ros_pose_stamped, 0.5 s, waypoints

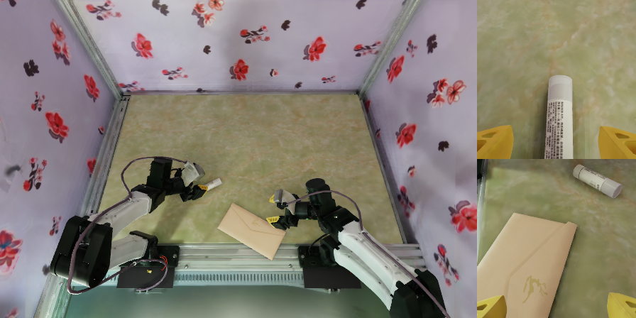R 134 -110 91, 18 86 -48, 98 -20 0, 59. L 245 137 74, 41 -69 -60, -86 -51 -1, 50. Camera -160 -8 937, 50 1 -86, 0 -100 -1
right_pose: {position: {x: 0.1336, y: -0.1100, z: 0.0915}, orientation: {x: -0.668, y: -0.542, z: -0.396, w: 0.322}}
right_gripper: {position: 0.0593}
left_pose: {position: {x: 0.2454, y: 0.1370, z: 0.0736}, orientation: {x: 0.775, y: -0.445, z: 0.392, w: 0.219}}
left_gripper: {position: 0.0500}

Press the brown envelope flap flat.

right_pose: {position: {x: 0.1328, y: -0.1078, z: 0.0961}, orientation: {x: -0.656, y: -0.548, z: -0.403, w: 0.329}}
right_gripper: {position: 0.0599}
left_pose: {position: {x: 0.2451, y: 0.1367, z: 0.0736}, orientation: {x: 0.773, y: -0.447, z: 0.394, w: 0.218}}
left_gripper: {position: 0.0505}
